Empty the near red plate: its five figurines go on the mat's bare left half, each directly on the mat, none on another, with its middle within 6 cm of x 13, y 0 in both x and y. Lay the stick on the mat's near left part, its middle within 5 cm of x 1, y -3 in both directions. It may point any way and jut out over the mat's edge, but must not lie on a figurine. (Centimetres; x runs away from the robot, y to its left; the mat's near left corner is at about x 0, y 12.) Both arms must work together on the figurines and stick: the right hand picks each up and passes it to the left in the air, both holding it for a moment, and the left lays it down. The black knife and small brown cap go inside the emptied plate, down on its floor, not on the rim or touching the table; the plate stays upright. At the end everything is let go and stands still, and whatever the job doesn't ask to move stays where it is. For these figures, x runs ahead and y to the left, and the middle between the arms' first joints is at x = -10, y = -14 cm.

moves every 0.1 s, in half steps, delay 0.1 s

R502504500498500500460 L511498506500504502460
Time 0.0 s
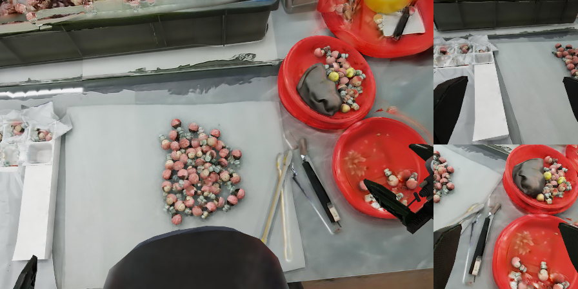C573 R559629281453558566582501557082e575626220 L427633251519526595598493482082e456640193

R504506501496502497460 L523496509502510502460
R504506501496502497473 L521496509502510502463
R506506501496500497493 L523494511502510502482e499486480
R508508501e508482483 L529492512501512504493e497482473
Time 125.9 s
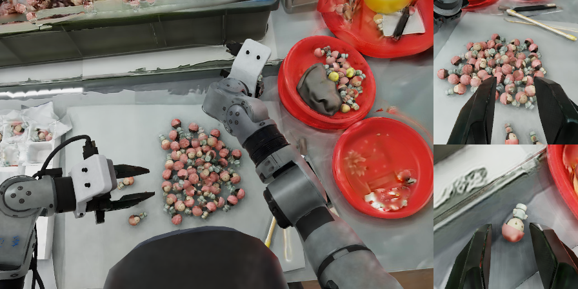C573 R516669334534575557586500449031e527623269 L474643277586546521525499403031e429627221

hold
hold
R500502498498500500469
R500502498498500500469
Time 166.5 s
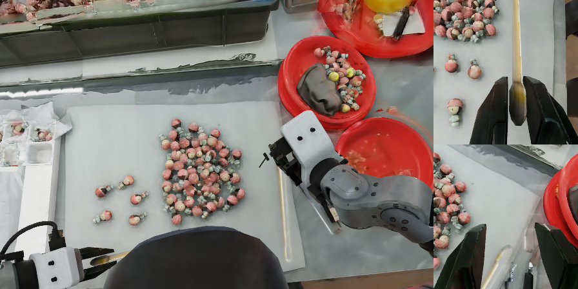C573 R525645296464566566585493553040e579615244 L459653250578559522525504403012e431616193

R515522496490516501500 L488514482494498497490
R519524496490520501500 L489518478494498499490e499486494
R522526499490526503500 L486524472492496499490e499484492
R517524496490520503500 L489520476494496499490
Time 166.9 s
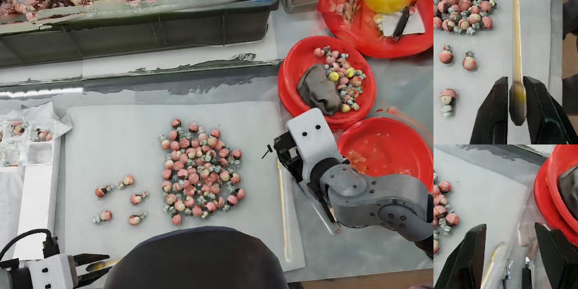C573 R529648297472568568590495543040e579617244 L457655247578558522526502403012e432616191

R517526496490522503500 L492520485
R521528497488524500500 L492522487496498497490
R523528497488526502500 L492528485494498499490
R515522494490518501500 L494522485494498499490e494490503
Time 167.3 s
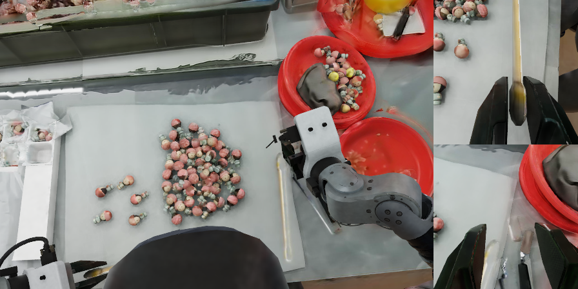C573 R532651299481570569596497529040e578619243 L455659245578558523527502404012e432616191

R513520496492516501500 L498520488e493490505
R513522494490516501500 L499518492
R515522496492518503500 L501518494
R512520498492518503500 L499520494
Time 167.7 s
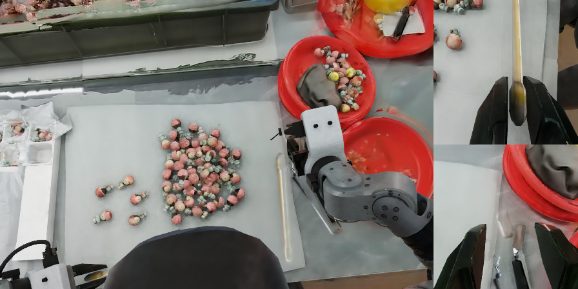C573 R535653299489572568598498518040e577620243 L455662244578558522527501404012e431616192

R508518497494514501500 L499518492
R507520493492510501500 L499514492
R503518492494508501500 L499512492
R503518494494506501500 L499510494e493492505
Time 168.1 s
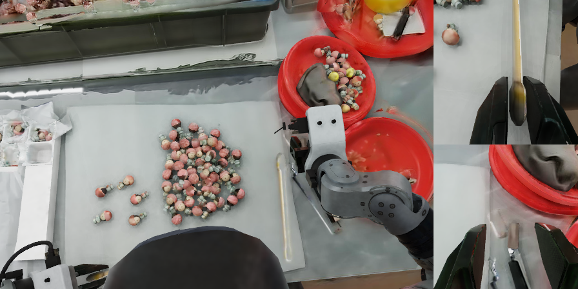C573 R538655300495574567600499509040e576622243 L455664244579558523527500404012e432617192

R501518492496504499500 L501510494e493492505
R503518494496504499500e491516493 L501510494
R501516494e491518493 L501508494
R503516492496504499500 L499506496
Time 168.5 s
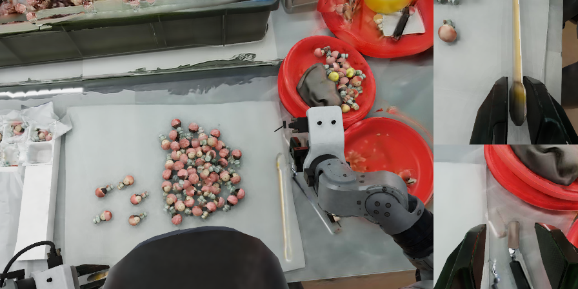C573 R538658300496575566600501505040e575624243 L455665244578558522527500404012e431617193

R507512493 L499506496
R505514493496504499500 L501508496
R503512492 L501506494
R501512492 L501506492
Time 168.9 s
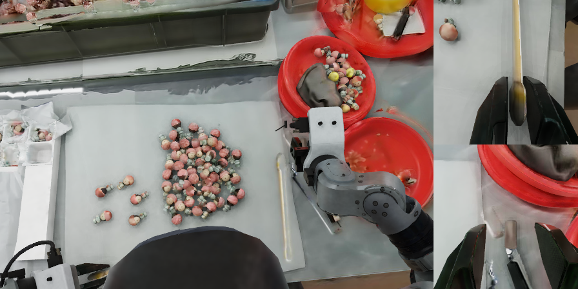C573 R539659300498575566600500502040e574625242 L455666244579558523527500404012e431617193

R499514492 L499506492
R497516492 L499508494
R495518491 L499508494
R497518490 L499508494
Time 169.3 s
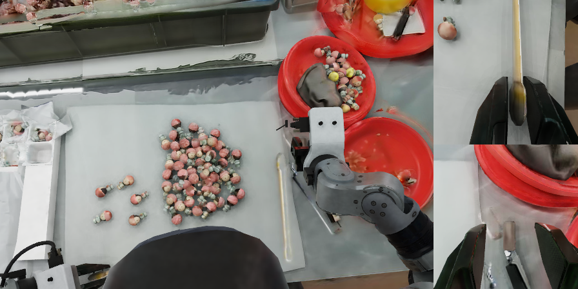C573 R539660301499575566600500501040e573626242 L455666244579558523527501404012e431618193

R497518490 L501506492
R497514490e493512493 L501506492
R495510489e493512493 L501504494
R497508490 L501504494e496490503
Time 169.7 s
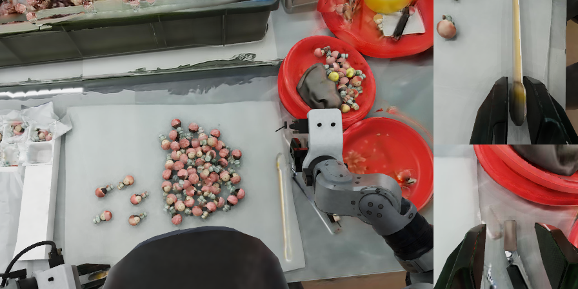C573 R539662301498575566600501501040e573627241 L455667244579558523527500404012e431618193

R499504492 L499504494
R497506492 L499502494
R497506490 L501502494
R497506492 L501502494
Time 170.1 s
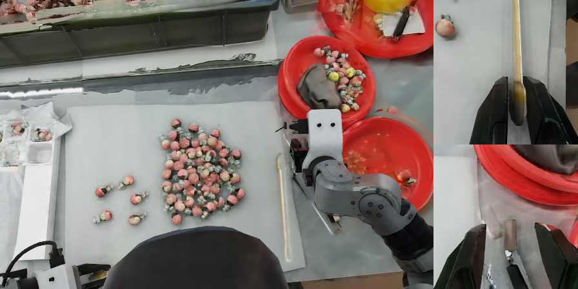C573 R539662301499575566600501501040e572628241 L455667244578558522527501404012e431617194

R497506492 L501502494
R497506490 L501502494
R497506492 L499502494
R497504492 L499502494
R495504491 L501500496
R495504491 L499500496
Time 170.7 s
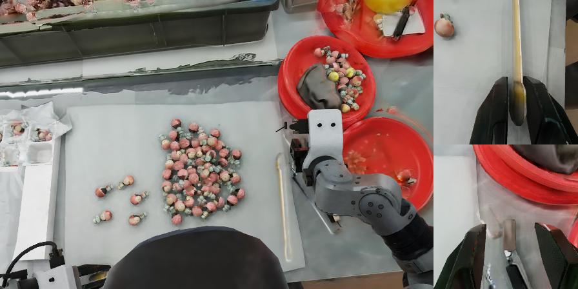C573 R539662301499575566600500501040e572628241 L455667243578558522527500404012e431617194

R495504491 L501500496
R495504491
R495504491
R495504491
R495504491
R495504491
R495504491
R495504491
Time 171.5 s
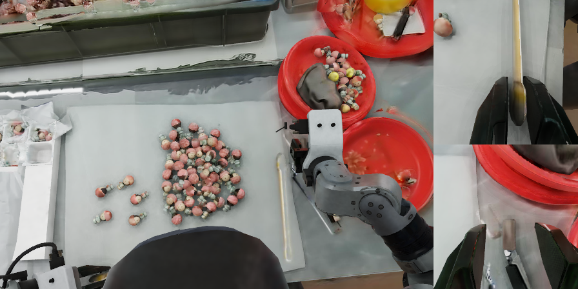C573 R539662301499575566600500501040e572628241 L455667243578558522528499404012e431617194

R497504494
R497504494
R497504496
R497504496
R497504494
R497506496498498500491 L498500500500500500519
R499510496498498500491 L500500500500500500519
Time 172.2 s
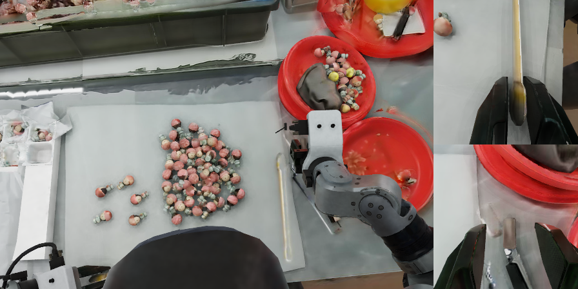C573 R539662300499575566600500501039e572628241 L455667243578558522528499404014e431617193

R498518498498498500495 L500500500500500500515
R500524500
R500528498
R500528498
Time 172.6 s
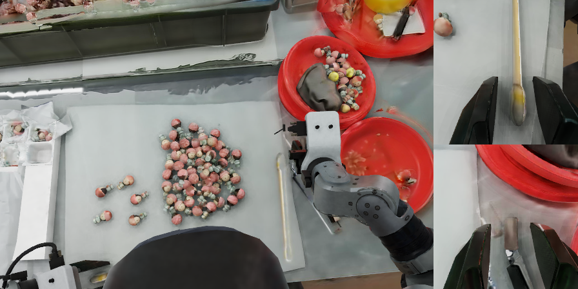C573 R539664301498576565600500502032e572628240 L455667243579558522528499404029e431617193

R500526498
R501526496
R501520496
R499516496
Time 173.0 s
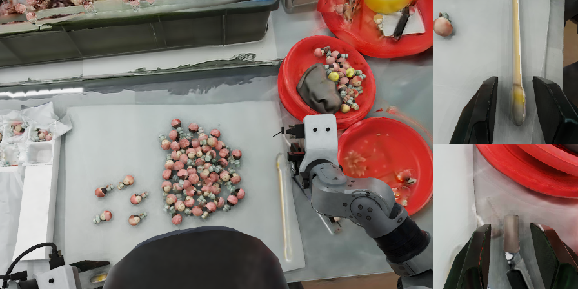C573 R539668301498576565600500502032e571630239 L455667243579558522528499404029e431617193

R499510496
R497506496
R497506494
R497506494
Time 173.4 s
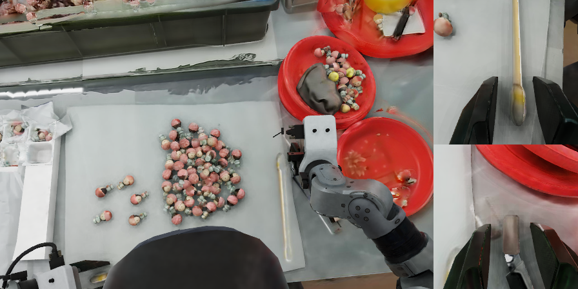C573 R539669301499575566600500502032e571630239 L455667243579558522528499404029e431617193

R497506494496498501468
R497506494496498501468
R497506494496498501481
R497506494498498500488
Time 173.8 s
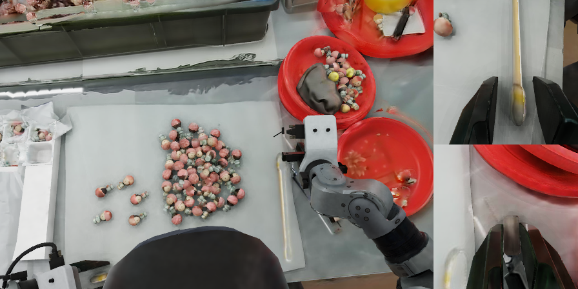C573 R540669301499575566600500502013e571630239 L455667243579558522528499404029e431616193

R497506494498498500488
R497506494498498500488
R497494492 L500498500
R499482492 L498494500
R499482492 L500492500
R503480492498496502490 L500490502
R508478489500492502490 L499490504
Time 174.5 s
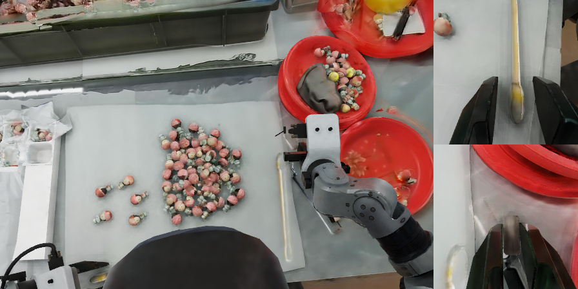C573 R540667301499576565600500502013e572628239 L455666243578558522528499404029e430616193

R514472486500492500490 L499488504
R512472485500490500490 L499488504500498498500
R510470487500490502490 L499488504
R508478489500492502490 L499490504
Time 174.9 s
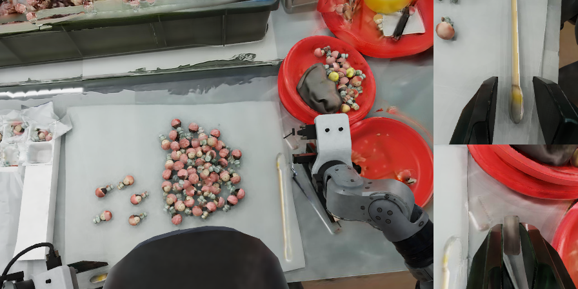C573 R543662299497576565600499506013e575625238 L454665243578558522528499404029e430615193

R512484487500492502490 L499488504503498496511
R518488486500490502490 L497488506503498496511
R526488483500488500490 L497486506503498496507
R526484487500488500490e514480472 L497486506503498496500
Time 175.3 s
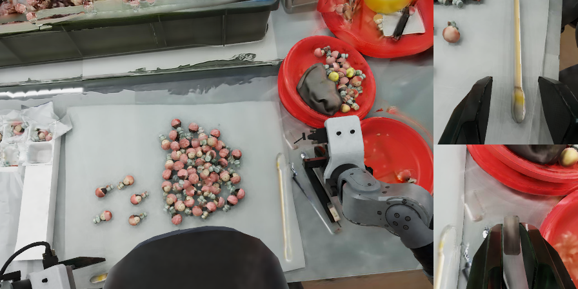C573 R546660296492576564599501511013e579621235 L454663243579557523529499404039e430614193

R528482490502488500490e512480473 L497484506503496496500
R528484488502488500490 L497484506503496494500
R522488489502490498490 L499488504
R523494495502490498490 L497488506
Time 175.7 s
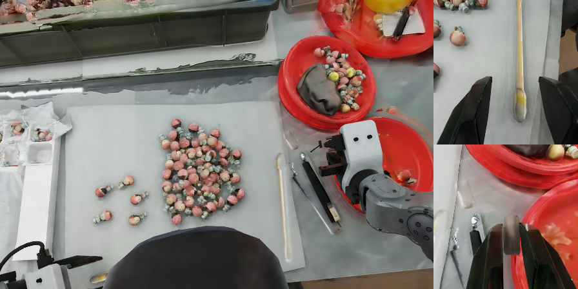C573 R550658293487576563598502517013e581617230 L454661244580555525530499405040e430613193

R525500495500488498490 L495488505503496496500
R536506491500488498490 L495484507503496494500
R537506493500490498490 L495484507503496494500
R537504495502490498490 L495486507503496494500
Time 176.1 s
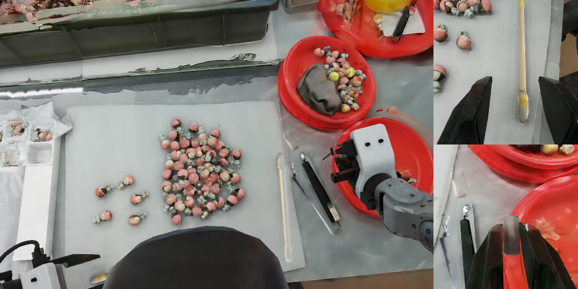C573 R554658292483577562597502525013e582614226 L453659245580553526532499405040e430613193

R535502497502488498490 L493486507503494494500
R531502496502490498490 L495488505501494496500e496488503
R528506500502492498490 L493488507501494496500e496488503
R524510499502494498490 L495488509503496494500
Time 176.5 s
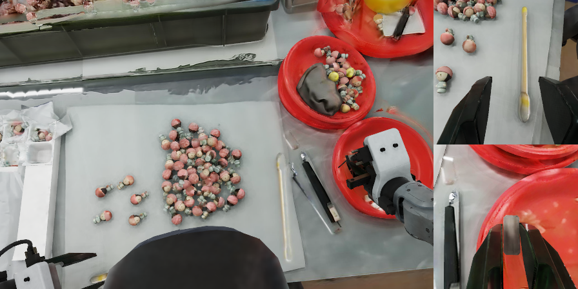C573 R559659290478576561595502531013e583611223 L452657245581551528534499406040e430612193

R525514497 L495488509505494493500
R521516493498494498490 L495490507503496494500
R519514492 L495490505503496494500
R519514492498496498490 L495490505503496496500
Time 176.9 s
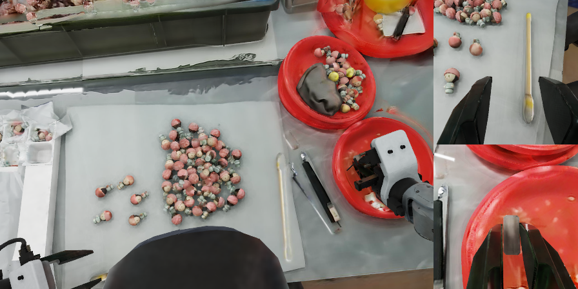C573 R562661291477575561594501534013e583610222 L452656246582549531536499407040e429611193

R517512494500496500490 L495490507503496496500
R515512494 L495492505
R513514496 L495492505503496496500
R509514495 L495492505e495488505
